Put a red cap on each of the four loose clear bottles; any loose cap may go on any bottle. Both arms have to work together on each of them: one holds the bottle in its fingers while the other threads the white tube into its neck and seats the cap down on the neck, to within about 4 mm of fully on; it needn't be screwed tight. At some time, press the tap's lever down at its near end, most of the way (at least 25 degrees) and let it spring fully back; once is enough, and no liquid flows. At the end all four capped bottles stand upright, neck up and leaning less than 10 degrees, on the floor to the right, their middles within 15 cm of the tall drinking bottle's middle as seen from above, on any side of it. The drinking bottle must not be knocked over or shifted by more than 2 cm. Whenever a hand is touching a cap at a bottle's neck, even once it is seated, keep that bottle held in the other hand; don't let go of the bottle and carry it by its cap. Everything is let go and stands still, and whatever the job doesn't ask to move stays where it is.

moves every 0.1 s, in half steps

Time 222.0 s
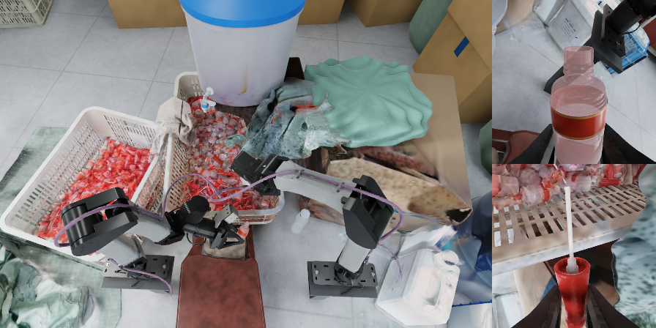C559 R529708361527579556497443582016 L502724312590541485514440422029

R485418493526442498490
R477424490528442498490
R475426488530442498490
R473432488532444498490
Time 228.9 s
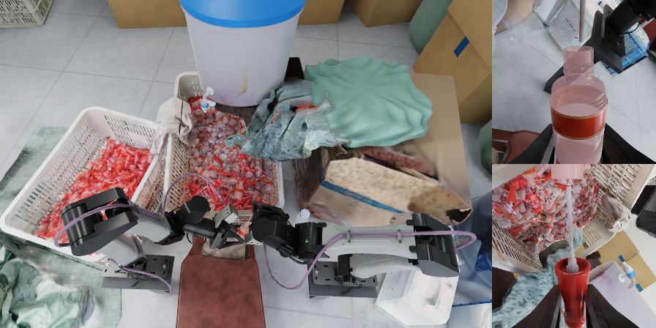C559 R512700334463547580418443495016 L502724312590541485514440422029

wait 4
R502502500498500500490
hold
R502502500
R500504498
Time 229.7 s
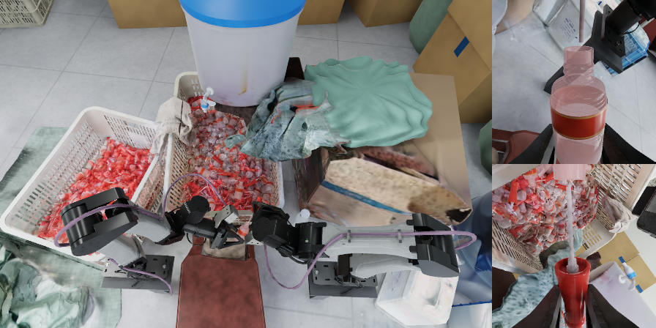C559 R512700334463547580418444495016 L502724312590541485514440422029

R498504496
R498506494
R498508494
R496510494
R495512492
R491520487
R489526483
R487530481
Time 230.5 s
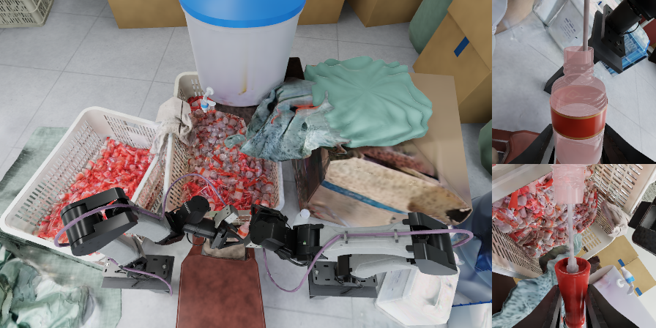C559 R511702332462548579417444494016 L502724312590541485514440422029

R489528483
R489528483502506504490
R491528483502506504490
R493528485502506504490
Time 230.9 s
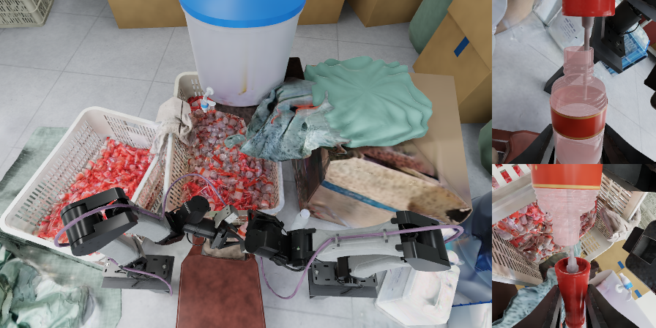C559 R509706329462549579417444494016 L502724312590541485514440422029

R493524487502506504490
R495522488502504504490
R495522488
R495522488
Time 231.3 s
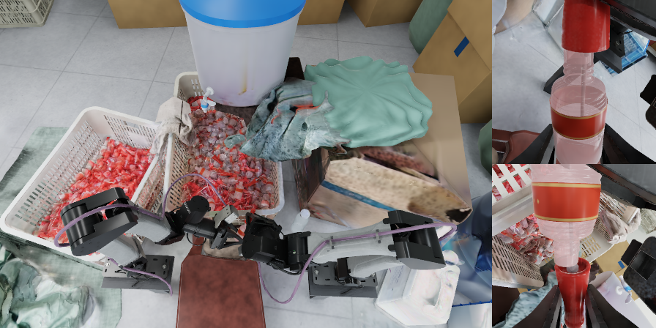C559 R508708327463548579417444495016 L502724312590541485514440422029

R495524488
R495524486
R495522486
R495522486
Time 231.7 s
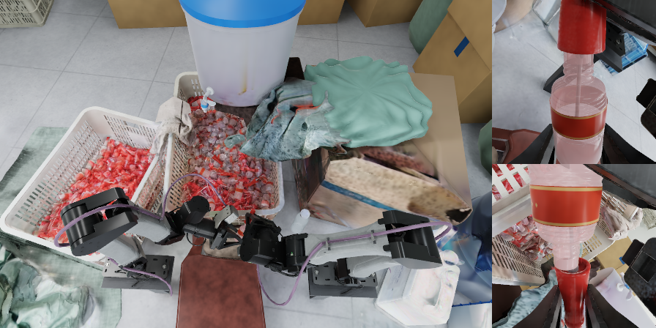C559 R508708327464546581417444495016 L502725311590541485514439422029

R495520486
R495520486
R495520488
R495520486
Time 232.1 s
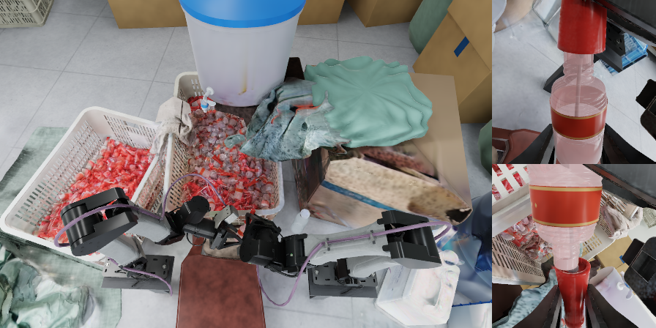C559 R508708327465546582417444496016 L502725311590541485515439422029

R495520488
R495514490 L500498504
R498502498 L500500502
hold
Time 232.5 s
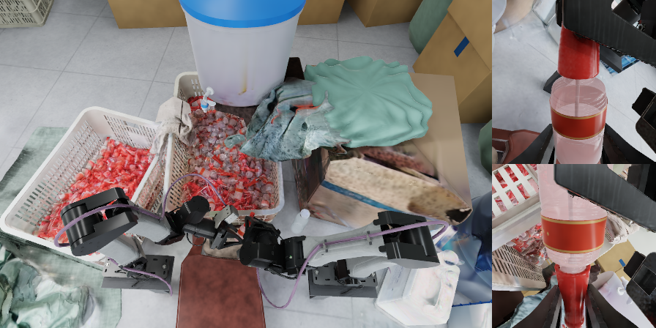C559 R507711326463547580418443495016 L502724311590541485514439422029

hold
R502498502500500500527
R504494506500500500527
R505494508496496498522
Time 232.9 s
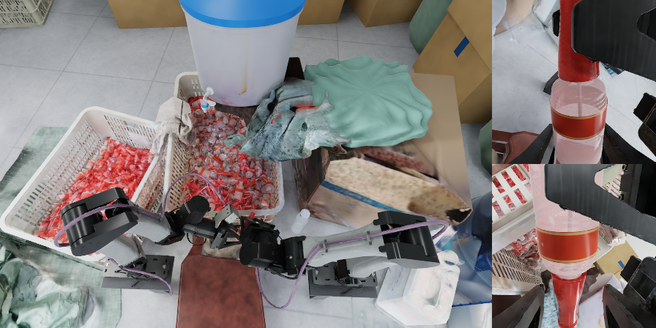C559 R506711325461548579419442495041 L502724312590540485514440421029

R511494509494496494500
R513492511483490493500 L498504498
R515494511475486488500 L498504498
R515496511465482485500 L498506498
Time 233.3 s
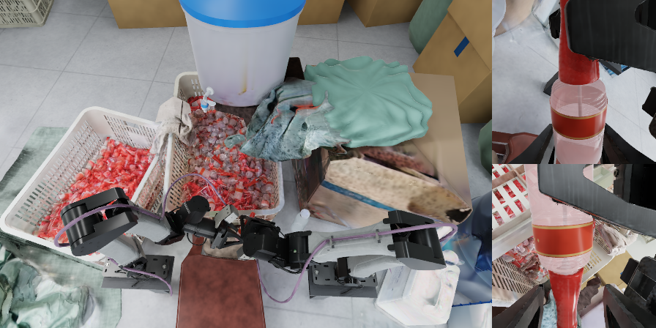C559 R506711326457555571420440498041 L502724312590540485514440421029

R510496503460478481500 L498506498
R508496499456476481500 L498504498
R512498493454476479500 L498504498
R515502491450478478500 L498504498
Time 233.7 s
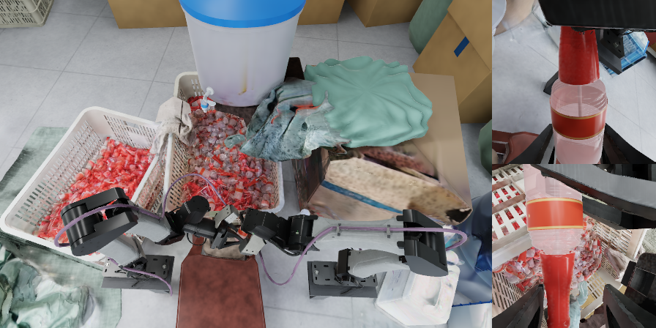C559 R505710328454571554418443504041 L502724312590540485514440422029

R517504487448480478500
R519508487448482478500
R521514482446482476500
R523512480444484478500
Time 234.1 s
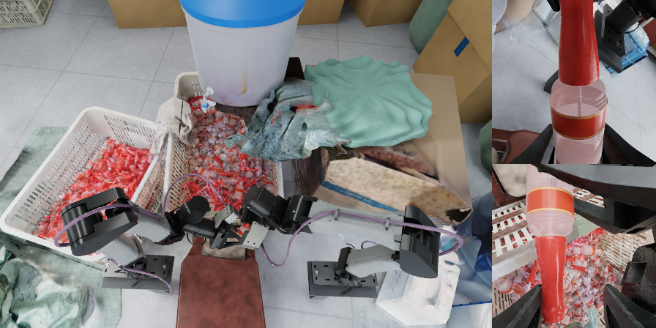C559 R505709328456584532414450512041 L502724312590541485514439422029

R523510480442486480500
R524506478442488482500
R524504476442490482500
R524502474441494485500
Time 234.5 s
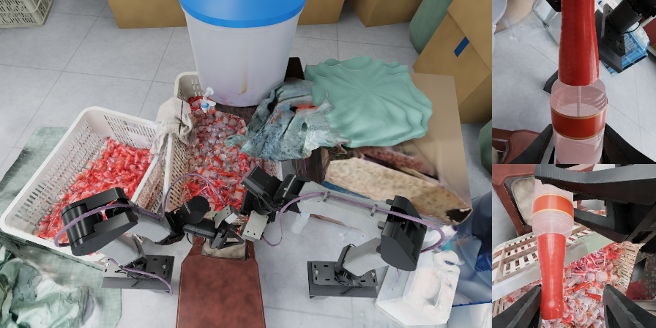C559 R505710329459591508412459522041 L502724312590541485515439422029

R526500474441496485500
R526498474439498487500
R524494474439500489500
R522492472439502491500
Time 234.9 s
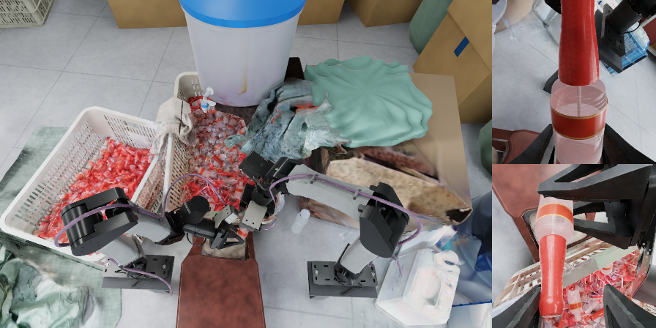C559 R505711329462591485411469533041 L502724312590541485515439422029

R522490472439504491500
R522488470437506493500
R522486470437508493500
R522482470437510495500
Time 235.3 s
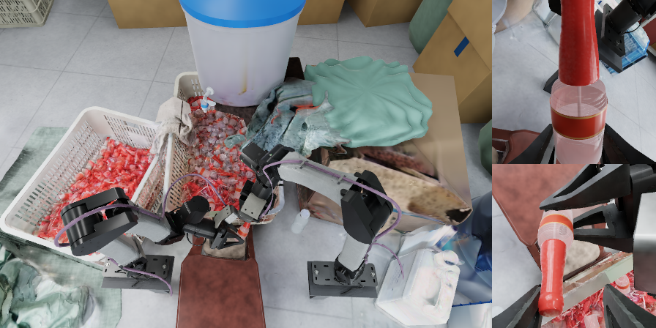C559 R505712328462585464413480544041 L502724312590541485515439422029

R522480470437512495500
R520478472442514496500
R520478472448514496500
R518478473460508495500
